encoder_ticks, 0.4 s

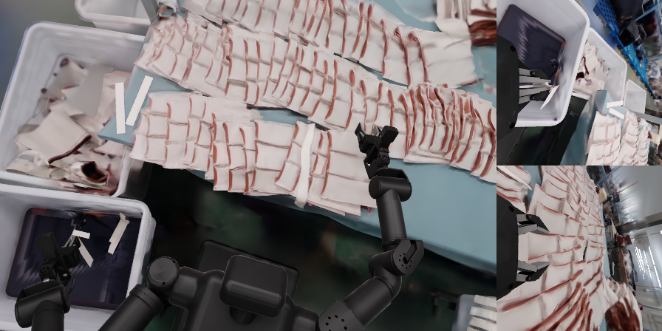R joints -64 -38 70 -58 -84 17 -6, 723 -264 112, 83 24 -51, 17 -97 -17, 59. L joints 113 15 63 -123 79 6 -17, -17 623 154, 53 29 -80, 47 -88 0, 10. Camera 151 39 1454, 21 6 -98, 31 -95 0
1318,1619,2849,1393,1098,2242,1984,59,3337,2224,2764,654,2944,2120,1859,10

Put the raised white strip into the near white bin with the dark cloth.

1321,1624,2846,1405,1097,2238,1987,60,3343,2231,2759,669,2954,2123,1854,0
